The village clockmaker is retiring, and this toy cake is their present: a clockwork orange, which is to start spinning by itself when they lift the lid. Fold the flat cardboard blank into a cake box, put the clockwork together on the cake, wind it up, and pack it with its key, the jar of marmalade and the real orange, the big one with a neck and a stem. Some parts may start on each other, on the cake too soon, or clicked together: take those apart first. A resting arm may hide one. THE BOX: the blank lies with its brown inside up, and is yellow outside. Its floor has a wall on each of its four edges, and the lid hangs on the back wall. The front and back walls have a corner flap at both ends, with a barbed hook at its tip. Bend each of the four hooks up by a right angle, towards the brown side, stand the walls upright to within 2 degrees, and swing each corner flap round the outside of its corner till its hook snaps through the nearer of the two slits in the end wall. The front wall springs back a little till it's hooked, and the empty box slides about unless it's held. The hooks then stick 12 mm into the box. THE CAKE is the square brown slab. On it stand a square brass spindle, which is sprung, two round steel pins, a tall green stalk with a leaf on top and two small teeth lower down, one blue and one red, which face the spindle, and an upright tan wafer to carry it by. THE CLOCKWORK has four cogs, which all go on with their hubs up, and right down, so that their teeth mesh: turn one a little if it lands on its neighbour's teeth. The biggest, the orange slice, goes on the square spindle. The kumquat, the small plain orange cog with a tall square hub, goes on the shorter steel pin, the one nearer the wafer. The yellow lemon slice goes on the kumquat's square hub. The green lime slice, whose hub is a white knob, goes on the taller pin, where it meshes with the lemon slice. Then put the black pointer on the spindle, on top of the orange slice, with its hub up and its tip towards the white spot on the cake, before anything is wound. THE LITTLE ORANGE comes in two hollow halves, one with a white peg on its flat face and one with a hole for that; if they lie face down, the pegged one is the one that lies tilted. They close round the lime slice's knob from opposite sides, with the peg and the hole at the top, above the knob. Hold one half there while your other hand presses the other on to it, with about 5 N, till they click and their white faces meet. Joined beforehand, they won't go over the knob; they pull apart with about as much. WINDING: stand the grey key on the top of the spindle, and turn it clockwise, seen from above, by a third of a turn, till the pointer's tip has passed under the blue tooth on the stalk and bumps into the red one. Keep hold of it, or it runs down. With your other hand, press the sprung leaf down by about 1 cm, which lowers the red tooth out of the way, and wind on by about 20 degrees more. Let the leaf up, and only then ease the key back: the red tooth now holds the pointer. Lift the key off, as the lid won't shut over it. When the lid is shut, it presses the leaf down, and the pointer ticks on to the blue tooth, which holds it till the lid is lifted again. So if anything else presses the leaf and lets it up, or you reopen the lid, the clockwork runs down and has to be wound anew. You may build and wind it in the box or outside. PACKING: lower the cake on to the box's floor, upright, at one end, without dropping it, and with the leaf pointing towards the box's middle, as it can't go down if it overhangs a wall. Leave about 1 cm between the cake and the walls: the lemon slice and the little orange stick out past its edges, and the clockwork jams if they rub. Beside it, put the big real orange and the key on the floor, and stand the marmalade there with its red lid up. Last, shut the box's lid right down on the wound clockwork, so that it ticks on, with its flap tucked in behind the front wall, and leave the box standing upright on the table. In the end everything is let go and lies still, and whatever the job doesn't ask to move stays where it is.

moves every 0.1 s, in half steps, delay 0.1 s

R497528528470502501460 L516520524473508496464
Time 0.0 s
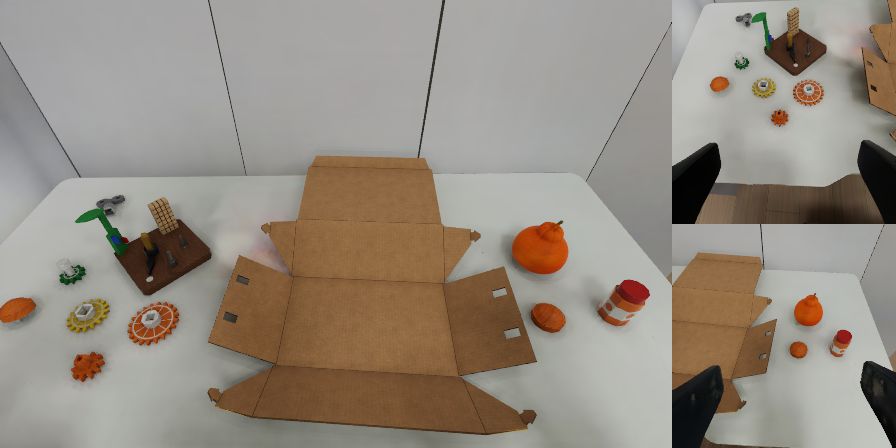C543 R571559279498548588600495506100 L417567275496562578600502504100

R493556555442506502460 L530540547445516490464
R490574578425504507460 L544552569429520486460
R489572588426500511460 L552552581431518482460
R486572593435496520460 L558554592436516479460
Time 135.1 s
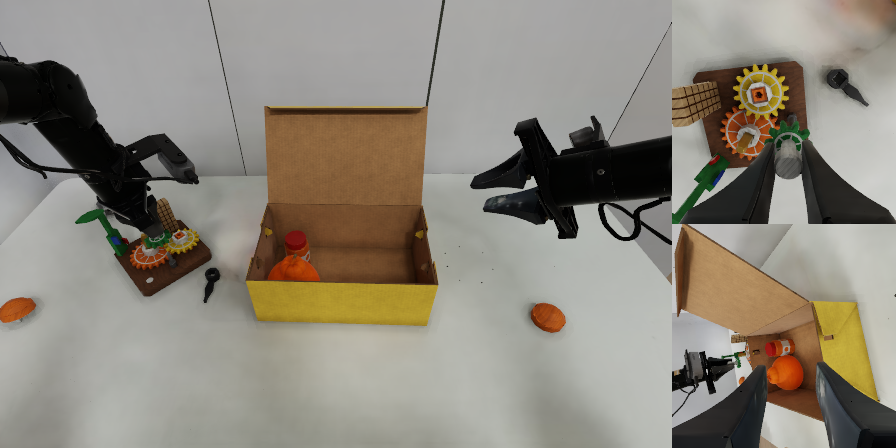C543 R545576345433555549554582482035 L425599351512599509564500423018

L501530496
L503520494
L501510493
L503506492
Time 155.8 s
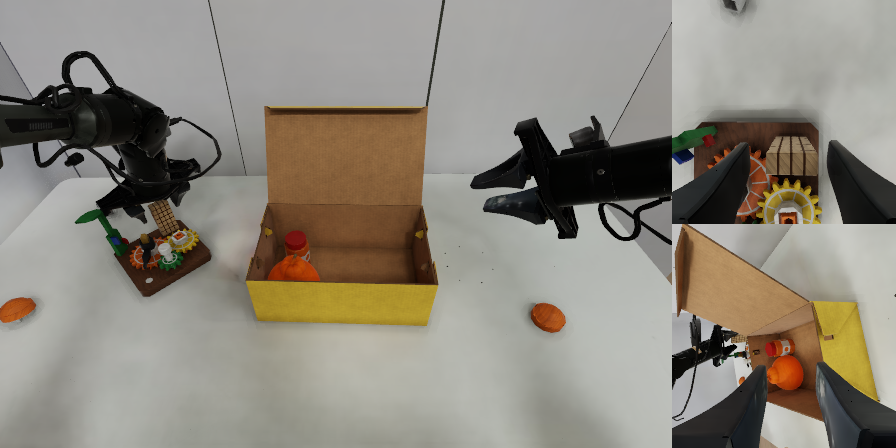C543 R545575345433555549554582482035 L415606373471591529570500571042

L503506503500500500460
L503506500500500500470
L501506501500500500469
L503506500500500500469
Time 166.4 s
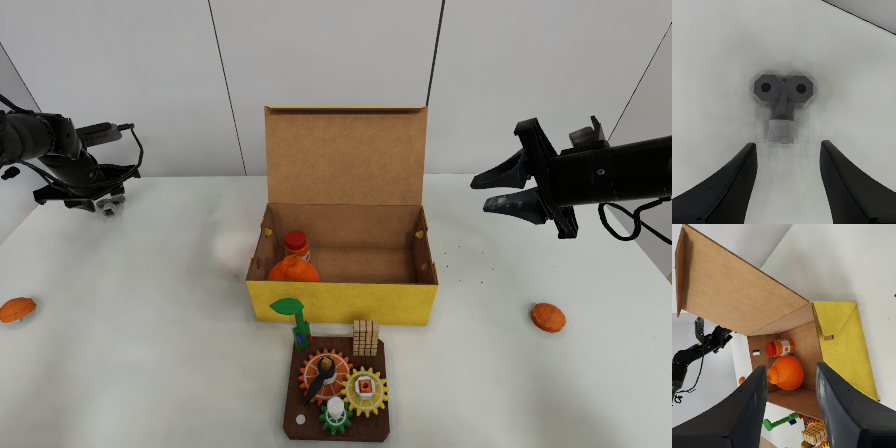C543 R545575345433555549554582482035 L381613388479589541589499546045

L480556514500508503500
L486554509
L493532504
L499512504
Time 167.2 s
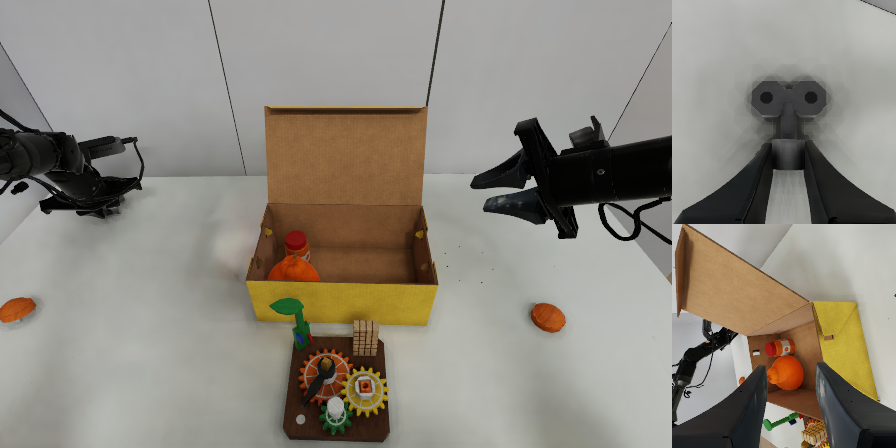C543 R545575345433555549554582482035 L379621390480588542590499543022

L500506500500500500480
L501508496497500500480
L504486493
L508462489497502500490
L531456469496512507490
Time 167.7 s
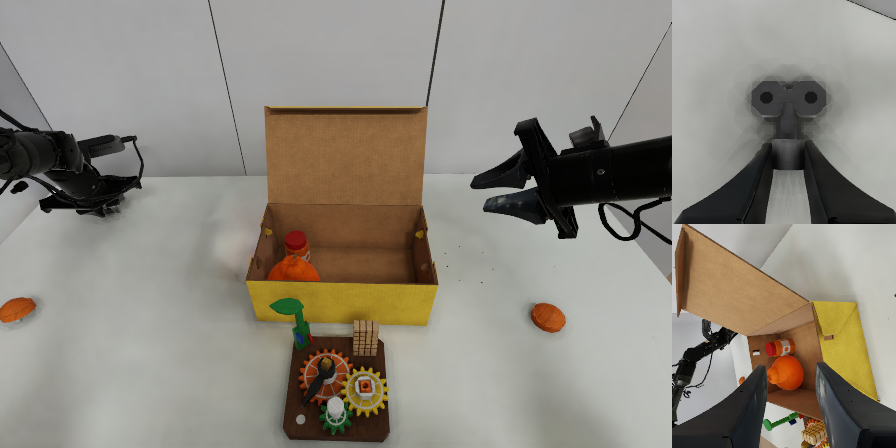C543 R545575345433555549554582482035 L379619390480588543590499543021

L555454450496520513490
L583464431499532518490
L605468423503542523490
L614466419510548521490
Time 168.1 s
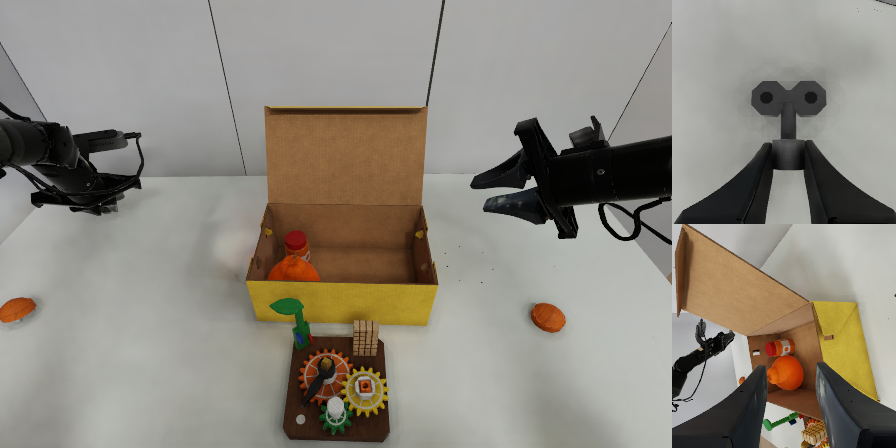C543 R545575345433555549554582482035 L389612379480588544595507530021

L614464419516550518490
L613462418520552514490
L613462418521554510490
L616462418523556506490
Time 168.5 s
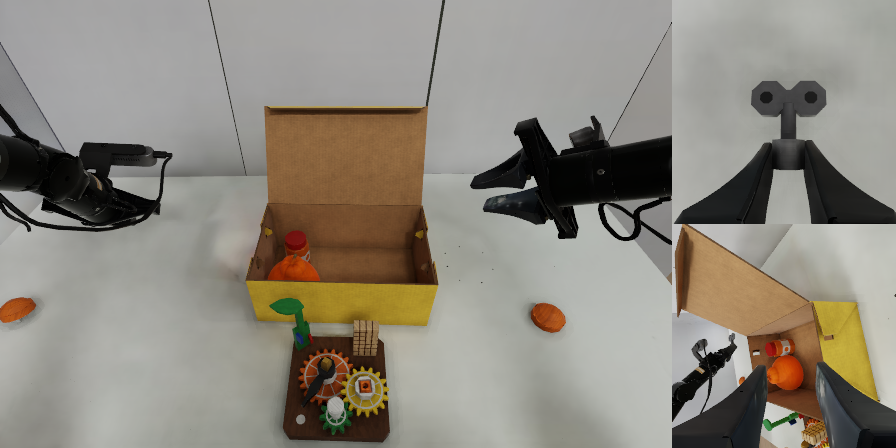C543 R545575345433555549554582482035 L406606365487582556599514503021

L617464416525556503490
L619464415525558500490
L620466414525558497490
R463500475500488500500 L621468412524560493490
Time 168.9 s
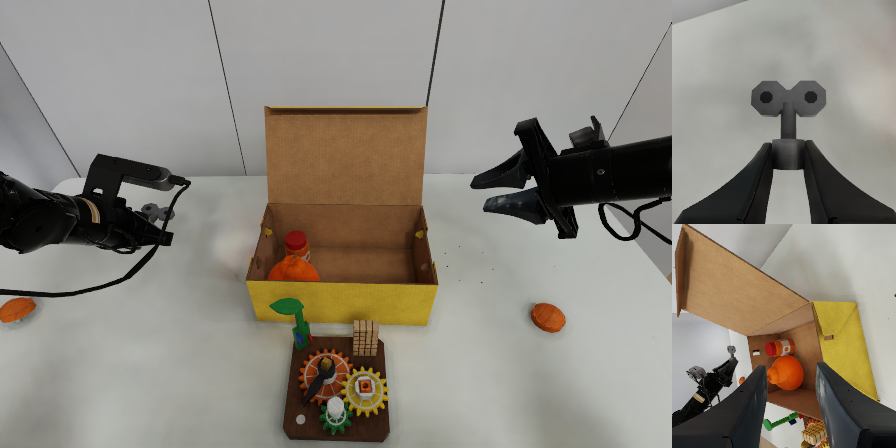C543 R545575345433555549554582482035 L424599351506573568596515475021

R424500449499478501500 L624470409524560490490
R392500429500466503500 L624472406521560484490
R381500421500462503500 L626472405520560480490
R381498421501460504500 L624472404517560477490
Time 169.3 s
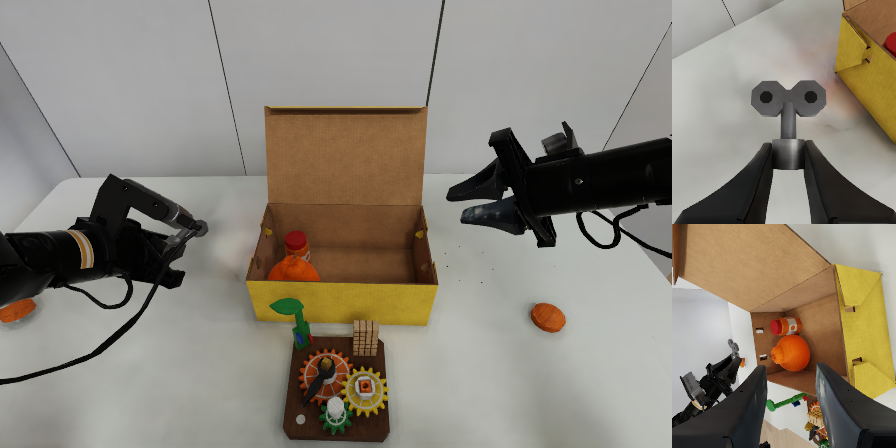C543 R531576336426555538556582490035 L442594337533562571584514448021

R381496421500458506500 L626472399513562476490
R381496421500458506500 L626472397508564475490
R381494418500456506500 L624474395506566472490
R387496421500456506500 L619476395501566470490
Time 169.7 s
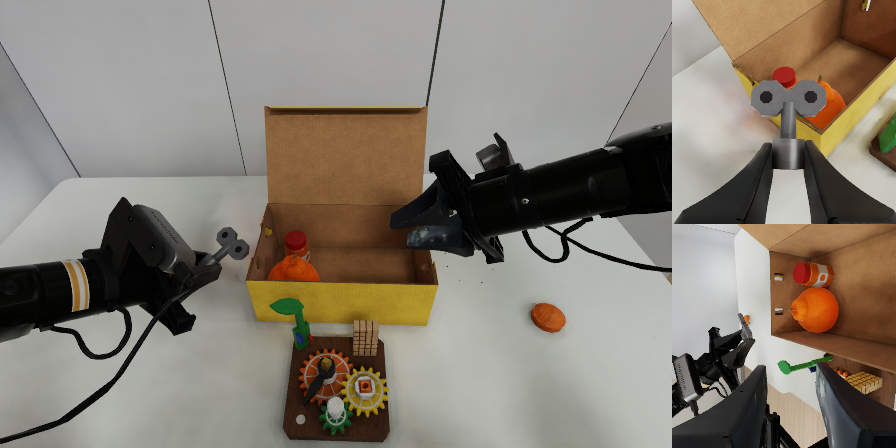C543 R511575323418553520555584503035 L461588323563550559563510423021

R392498427500458503500 L613476398497566472490
R412498444500466503500 L593486412493556476490
R429498455501472504500 L575492425491548480490
R458500475500484503500 L545496455493528487490
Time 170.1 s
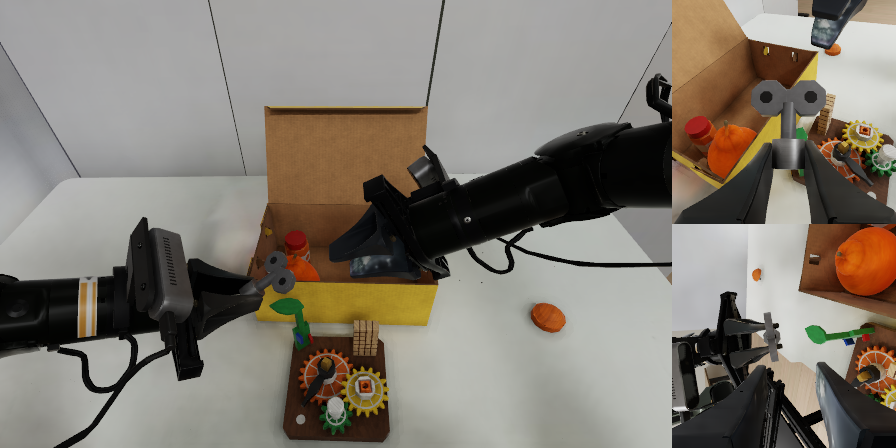C543 R497574313415552503552584515035 L477584309585540535537503407021

R477502489499492501500 L525500474493516493490
R490500499 L513504487494506497490
R494500500 L508506491493504499490
R496502499 L507506490494504500490
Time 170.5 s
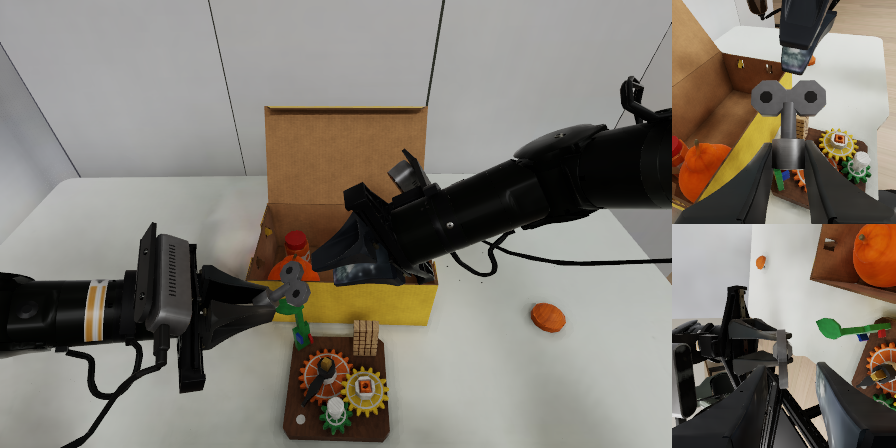C543 R494574311414551501551584516035 L479583307587537531532502405021

R496502499 L506506492494504500490
R496502499 L506506492494504500490
R496502499 L506506492
R496502499 L504506493
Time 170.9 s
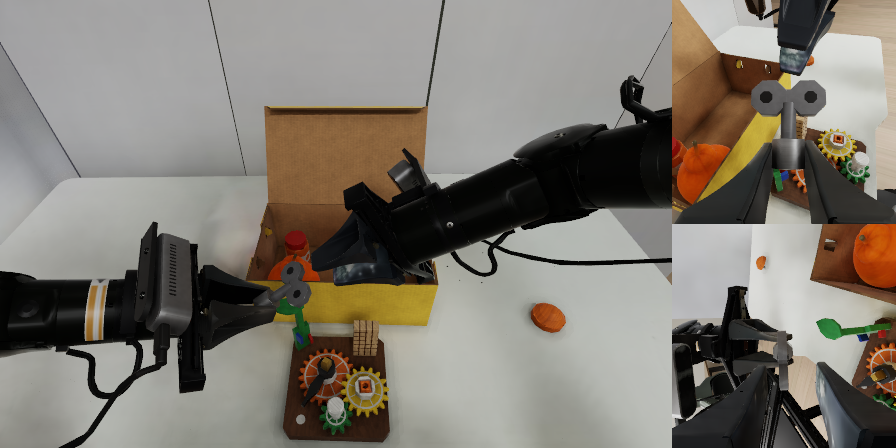C543 R494574311414551501551584516035 L479583307588538530532502405021

R496502499 L504506493
R496500499 L504506493
R496500499 L504506493
L504506493
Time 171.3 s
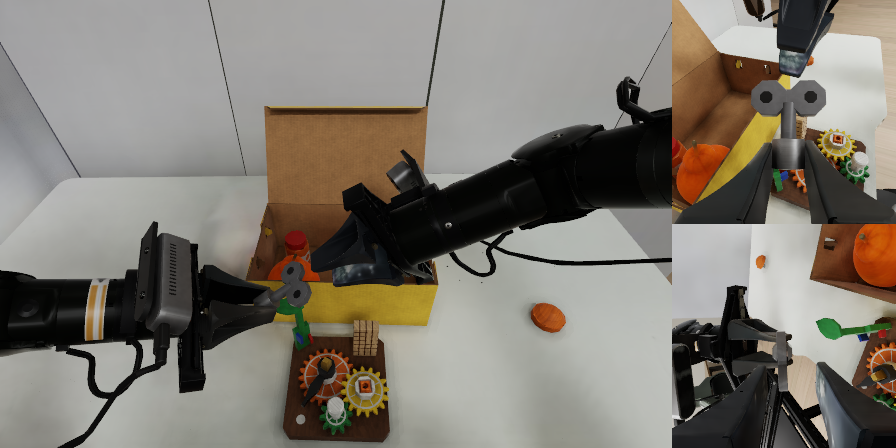C543 R494575311414551500551585516035 L479583307588538530532502405021

L504508493
L504506493
L503504494
L503502494
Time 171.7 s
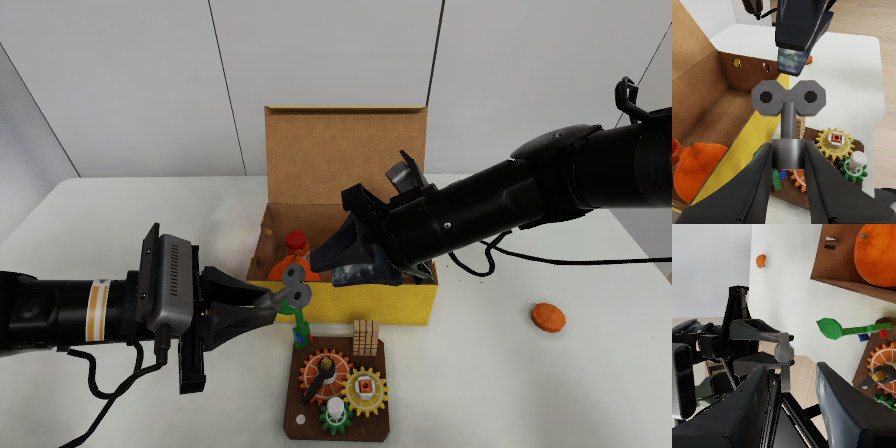C543 R494574311414551500551585516035 L480584307588538529531500405021

L503502494
L504502496
L503502497
L501502496
L501502496
L503502497
L503502497
L503502497
R476510493501498504500 L503502497
R452520483501498507500 L501502499
R450524485 L501502499
R465526490
R484522499
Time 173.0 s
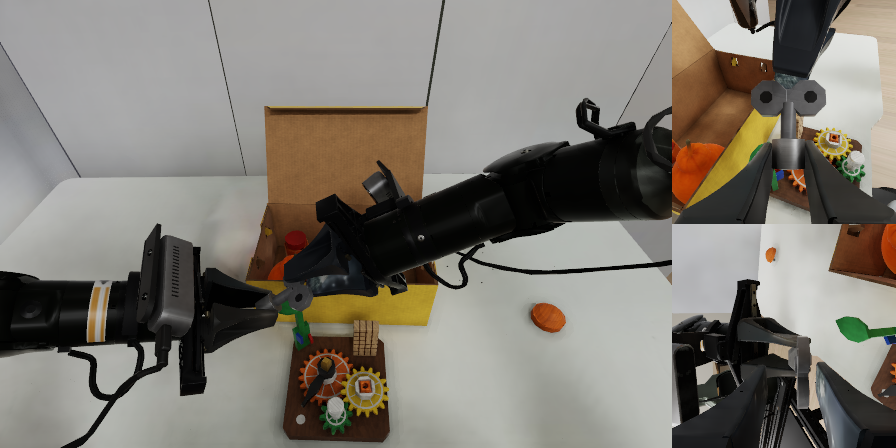C543 R487576308412547498546587517035 L480584306588538528531500405022

R497518503
R506514503501502496465
R506514503501502496465
R503508500503502497479
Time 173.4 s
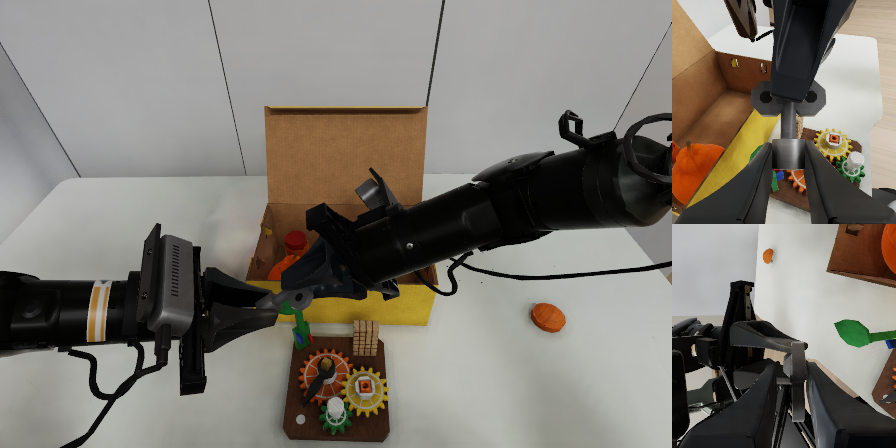C543 R486579309413549499548586516011 L480584306588538528531500405022

R500498497503500500490
R500498497503500500490
R500498497503500500490
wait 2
L499502499500500500520
L499502499500500500520
L499502499500500500516
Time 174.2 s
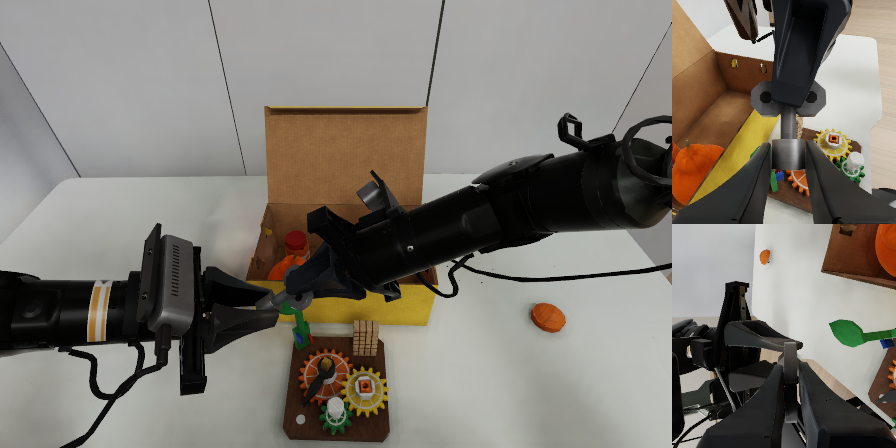C543 R485578308413549499548586516010 L480584306588538528531500405039

R503502503
R504504504
R504502504
R503502503
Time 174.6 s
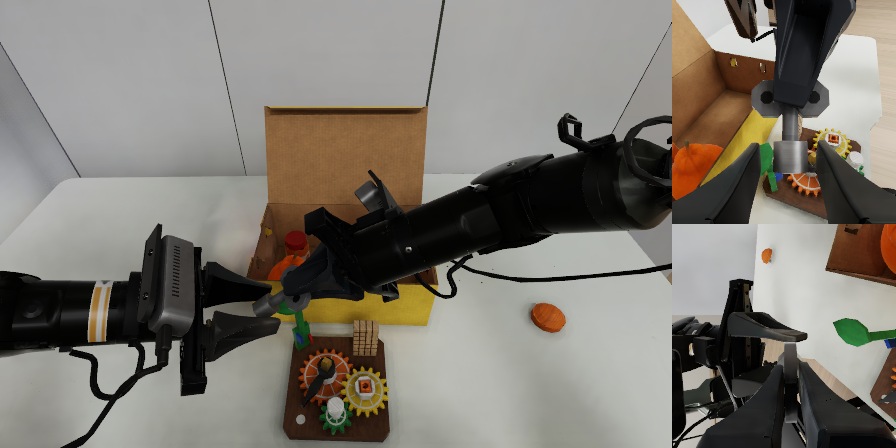C543 R485578308413549499548586517010 L480584306588538528530500405040

R516502501516486496490 L477494494
R528502500533470490490 L455488489
R528506494551448486490 L443504506521514510461
R521506493561436484490 L445522521540532520461
R516510490565428483490 L456532533551542523475
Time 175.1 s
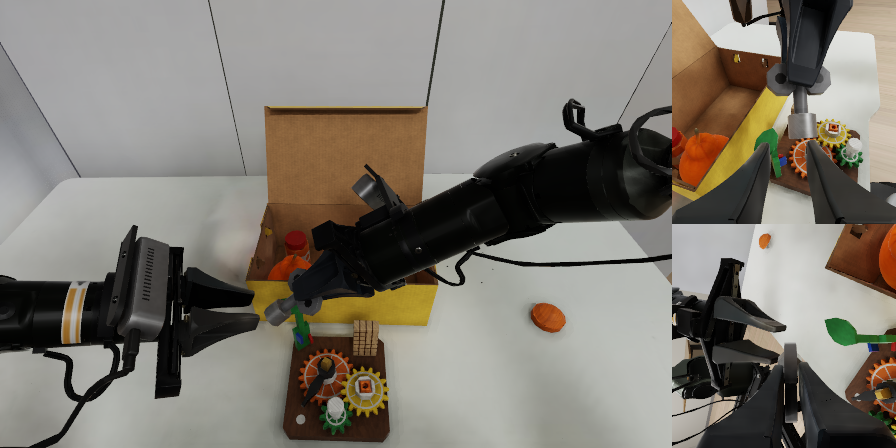C543 R488579307416554494547579540010 L474584306588539527527504404016

R514518489565426483490 L463532534552544521495
R513524487562424483490 L476520521535530513500
R511526486561422482490 L486508511518516507500
R513524487558420482490 L493500504507506501500
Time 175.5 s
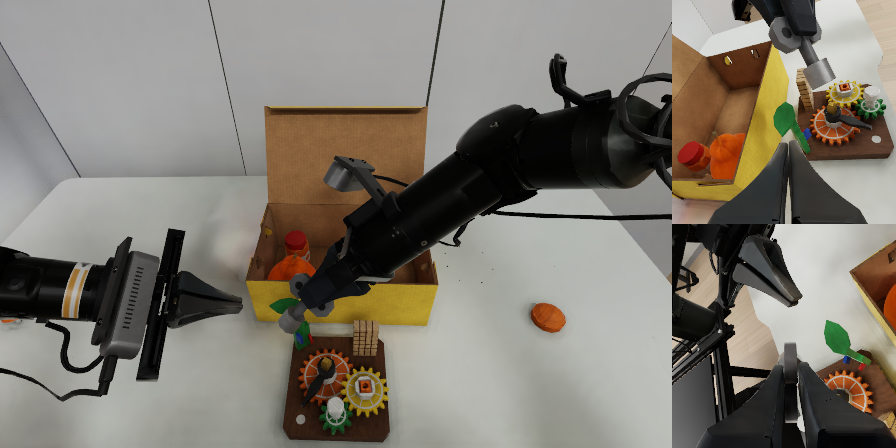C543 R490581306427566483524548584010 L469589311589542517505529404000

R514524489557420480490 L496498504
R516524490554420480490 L497496506
R516526490554418480490 L497496506
R517526491551418480490 L497496506
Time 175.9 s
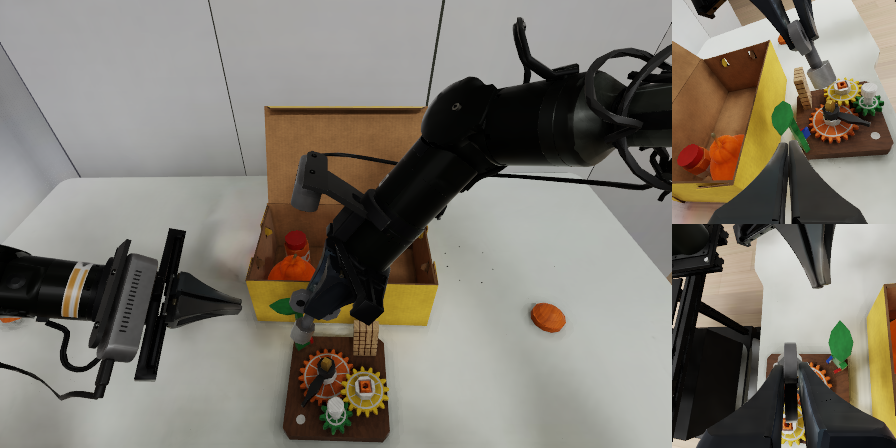C543 R491583304443579477485518597010 L469589310589542516504530405000

R517524491549416479490 L496498504
R517524494547416479490 L496498504
R518524496544414476490 L497498506
R517528497542414474490 L497498506
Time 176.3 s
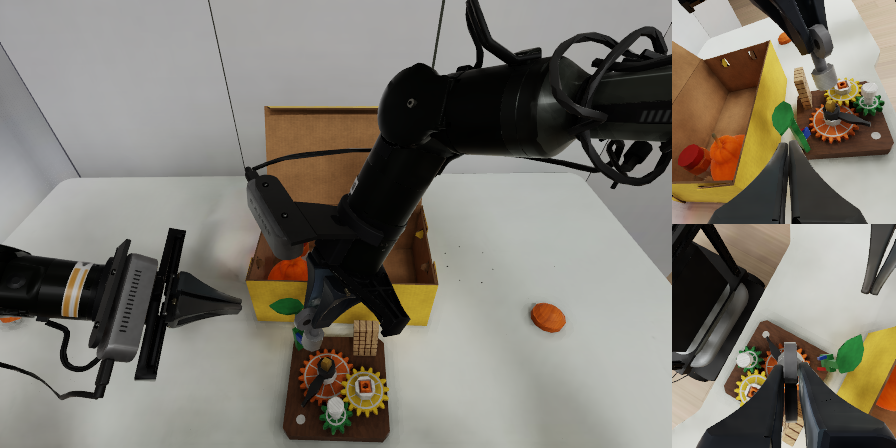C543 R493585302462590478442496581010 L469589310589542516503530405000

R518530499540414472490 L496498504
R516538501524440476490 L496496504
R513546504508468480490 L497496506
R510536507499490487490 L497496506
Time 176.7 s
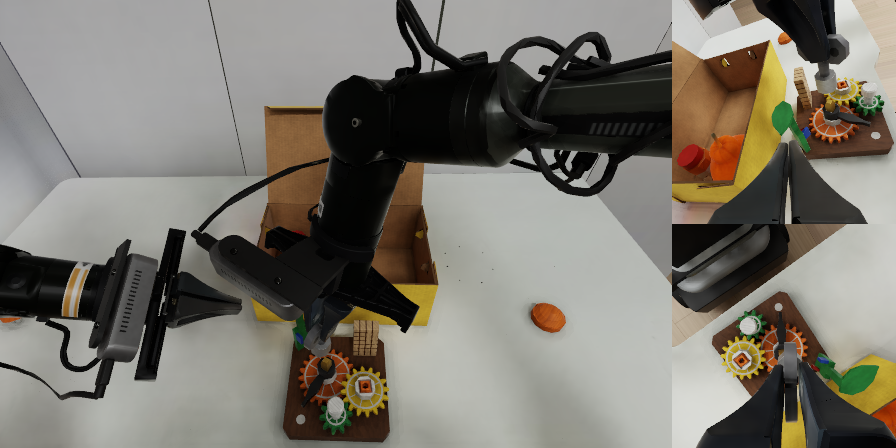C543 R494590301480596481415492552010 L469589310589542516503530405000

R509522508499498493490 L496496504
R506510508 L496496504
R506506508 L497496506
R506506508 L497496506
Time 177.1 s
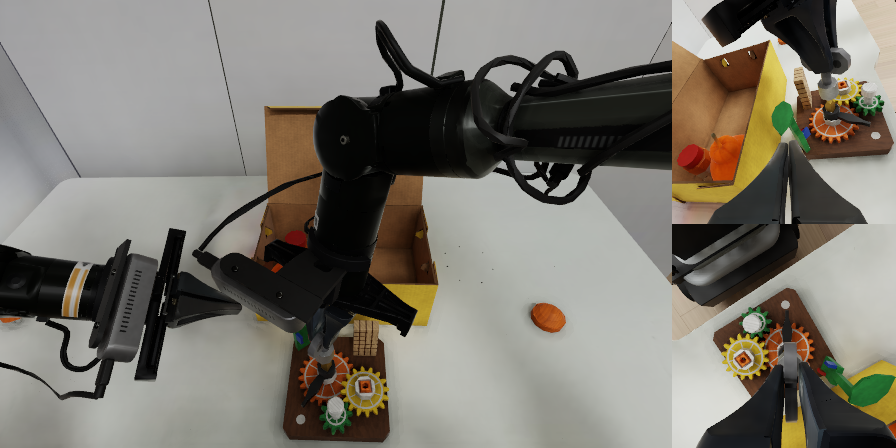C543 R494592301481596480414494551010 L469589310589542516503530405000

R506506508 L497496506
R506506508 L496496504
R506506508 L494496506
R504504507 L496498504
R504502504 L497498506
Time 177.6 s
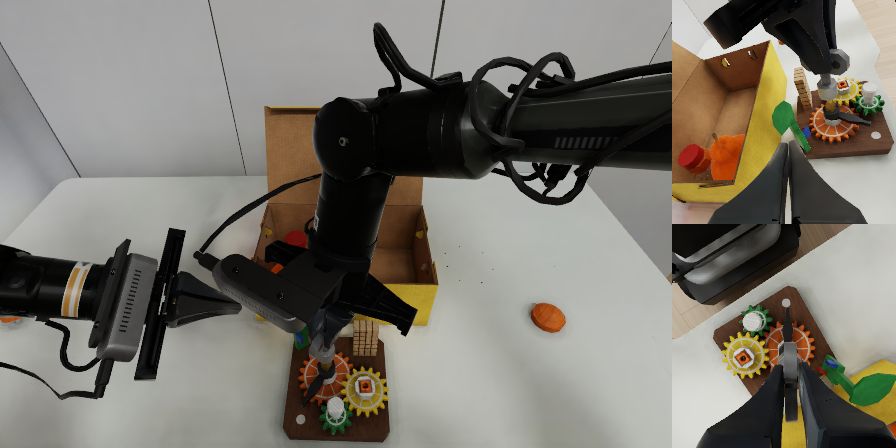C543 R494593302483596480414495551010 L469589310589542517504530405000

L499498504
L499498504
L497498503
L497498503
L497498503
L497498503
L497498503
L499498504
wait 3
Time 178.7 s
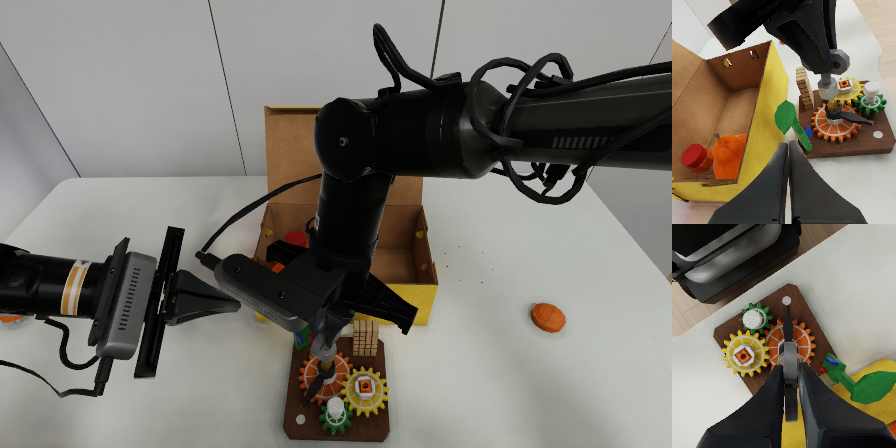C543 R495593302483597480414495551010 L468589311589542517504531405000

hold
R499506499499500499490
R496512496
R496512496
R496510499
R497510500
R497516500
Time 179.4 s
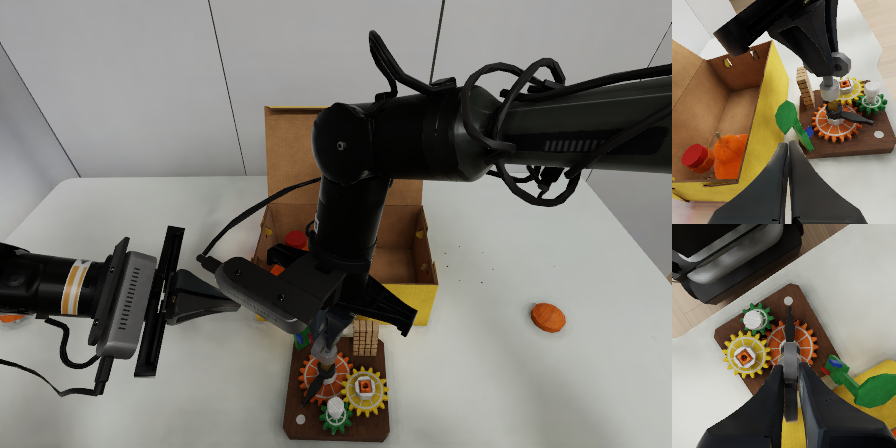C543 R495594302484596479414496551010 L468589311589542517504531405000

R497520500
R497522500
R496524501499500499490
R494524503
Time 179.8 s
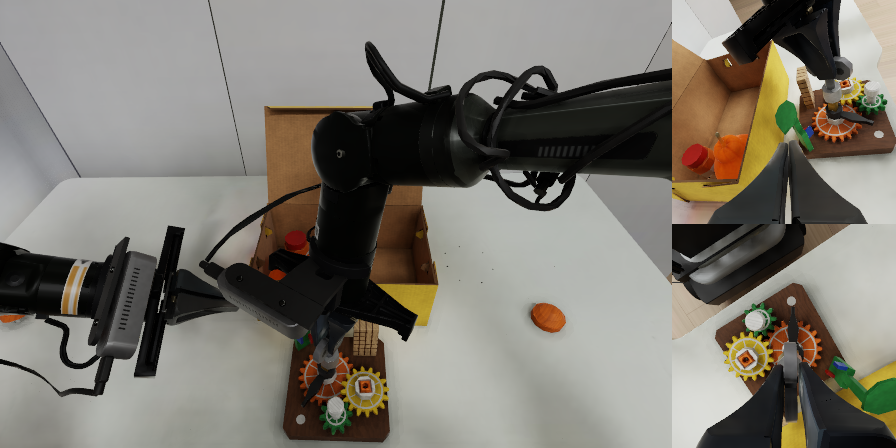C543 R495596301485596479414498552010 L468589311589542517504531405000

R494520503500500497490
R496524501499500496490
R500524500
R501522499
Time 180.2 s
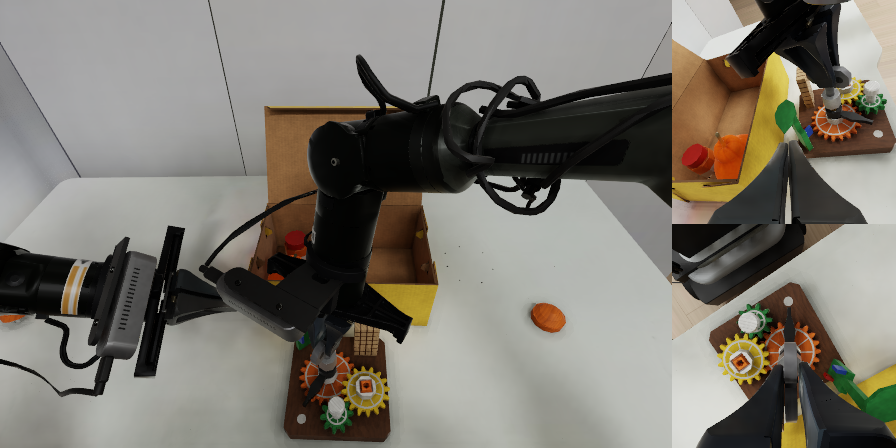C543 R495599302486596478414499552010 L468589311589542517504531405000

R503520497499500496490
R506522497497498494490
R506522497497498494490
R507524496497498494490
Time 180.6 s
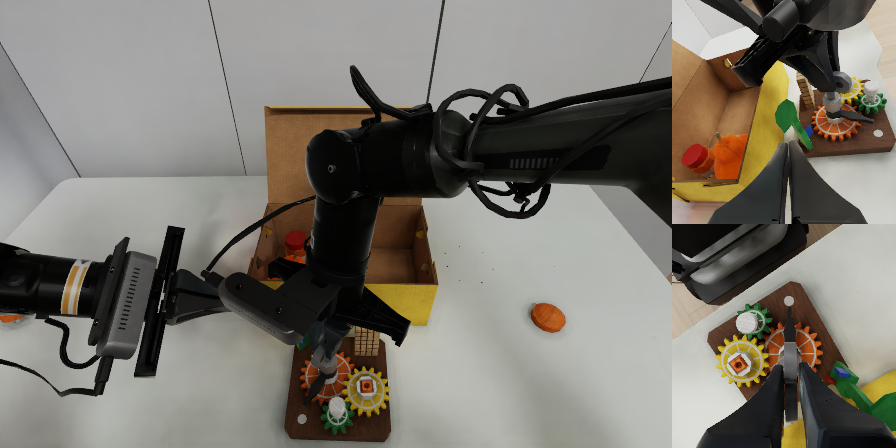C543 R495600302486596478414500552010 L468589311589542517504531405000

R510528496497498492490
R500500500500500500490
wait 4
R500502500500502497490
R500502500500514497490
R499502501499526499490
R499502501499548499490
R499502501500568500490
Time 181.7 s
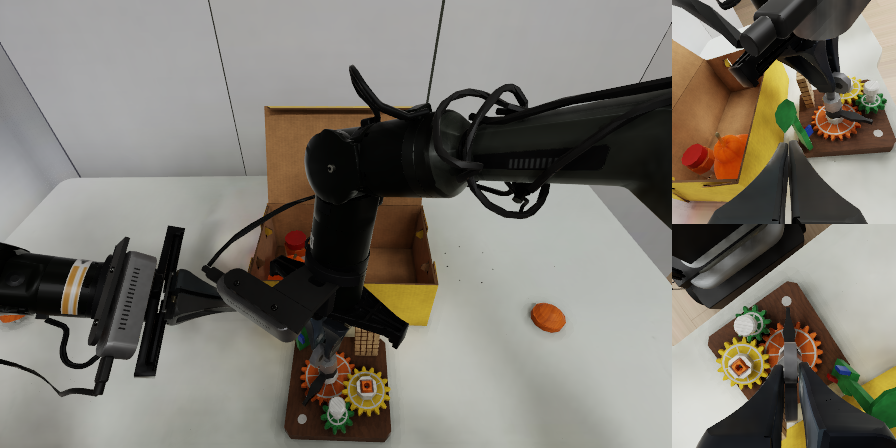C543 R494600302485597479421501561010 L468589311589542517504531405000

R501504501500580500490
R500504503499584501490
R500504503499584501490
R500502503499584501490
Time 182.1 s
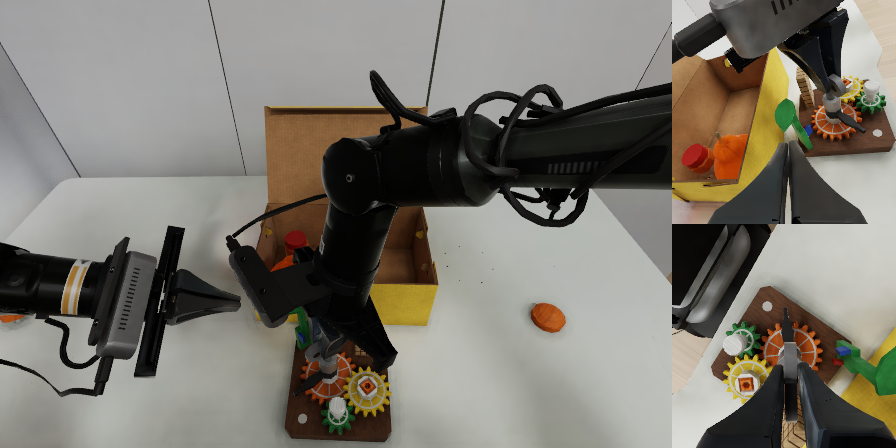C543 R494600302478597487454501589010 L468589311589542517504531405000

R501504501499584501490
R501504501500584500490
R503504500500584500490
R504504501500584500490
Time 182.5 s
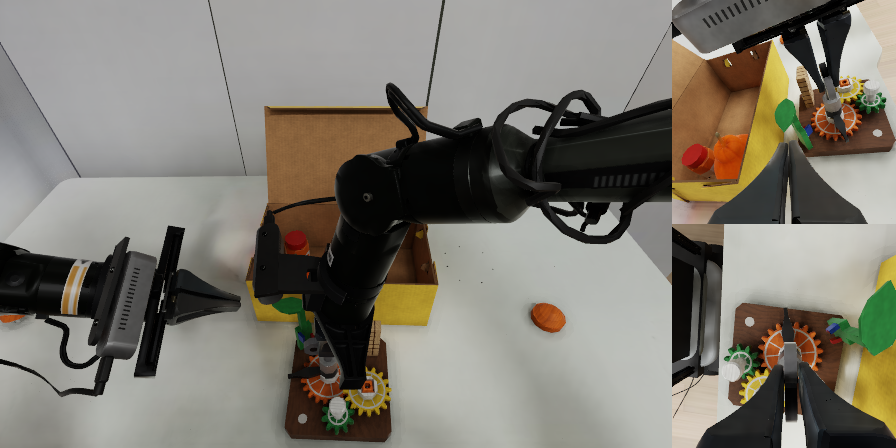C543 R494600302474597498500502600010 L468589311589542517504531405000

R504504501499584501490
R504504501499584501490
R504504501499584501490 L520502503
R506504500500584500490 L540504508
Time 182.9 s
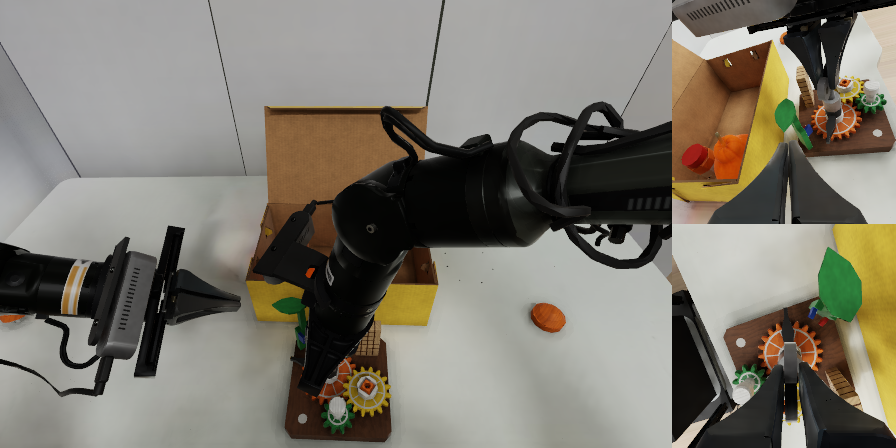C543 R494600303477597510544502590010 L469589311589542517503531405000

R506504500500584500490 L554506514
R507504501500584500490 L558508521
R506504500499572501490 L558508521
R506504500500558500490 L558510521499494501500
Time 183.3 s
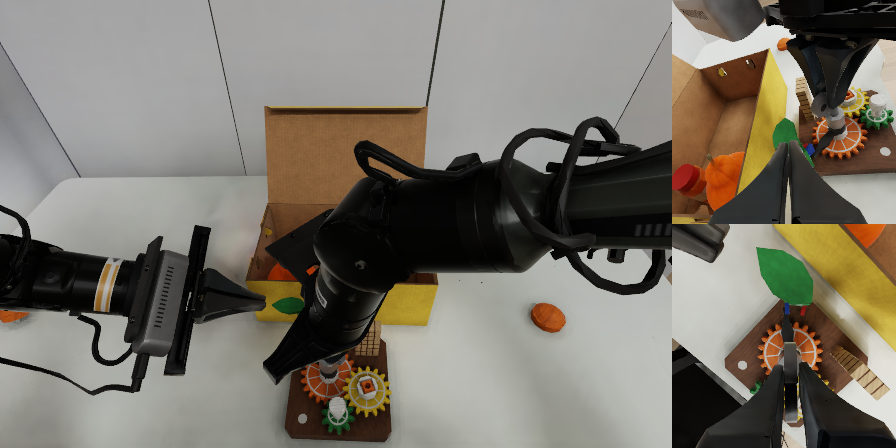C543 R495600303483597518576501565010 L477590312590541515502530405000

R506504500500534500490 L538516518499494501500
R503504500500518500490 L517522514
R500504500499506499490 L504526510
L499526507
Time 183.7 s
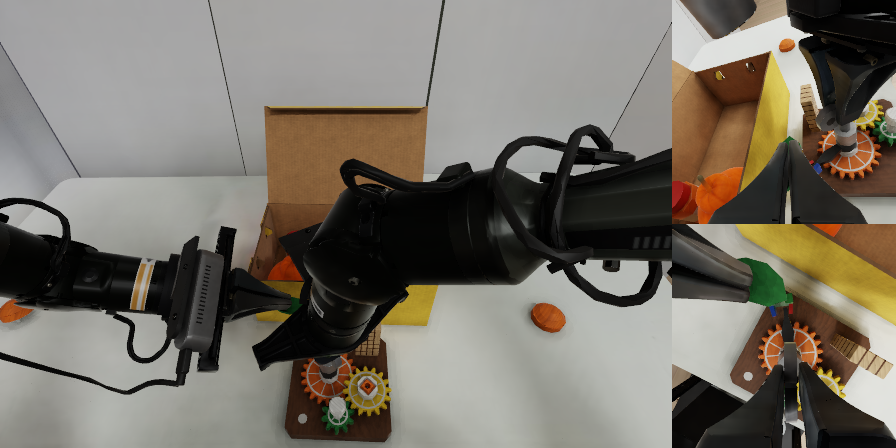C543 R495600303486597522588502548010 L483593314590542516503530405000

L499528504500496506500
L499528501500496506500
L497522500499496504500
L497518500
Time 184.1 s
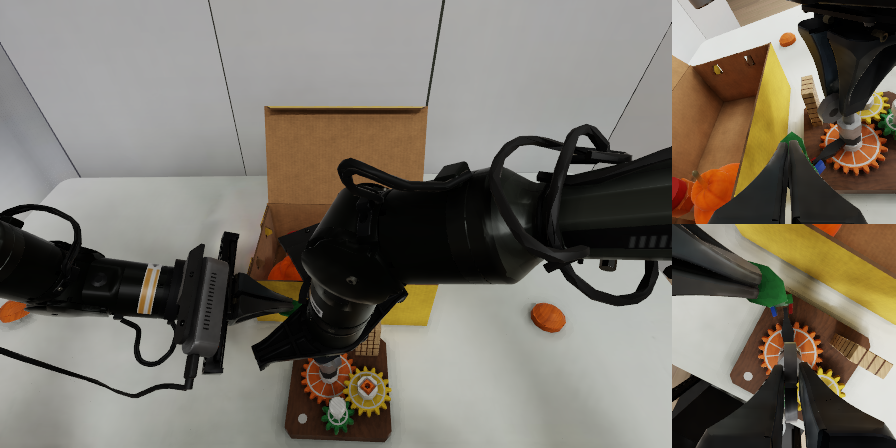C543 R495600303486597521588502548010 L483595315589542517503531405000

R503502500500524500490 L497512497
R503502500500546500490 L497510497
R504502499500564500490 L497510497
R506502500500570500490 L497510497
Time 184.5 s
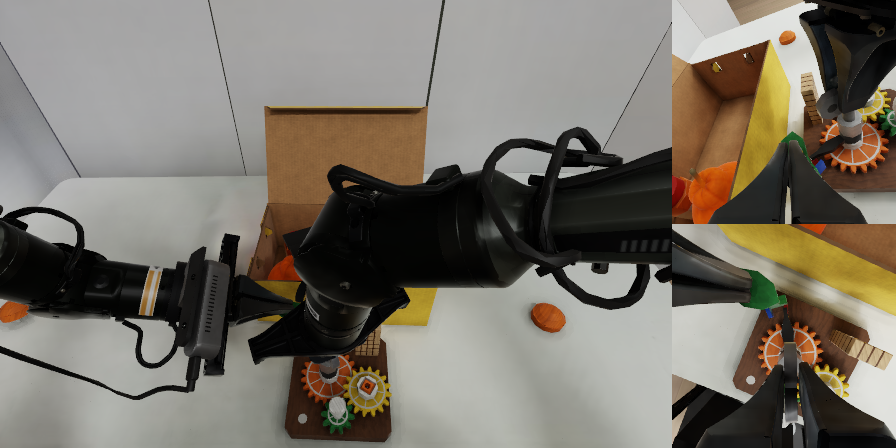C543 R495600303491597524595502531010 L483596315589542517503531405000

R504502499500548500490 L497510497
R503502500500526500490 L497510497
R501502499499508499490 L499508499
L499508499
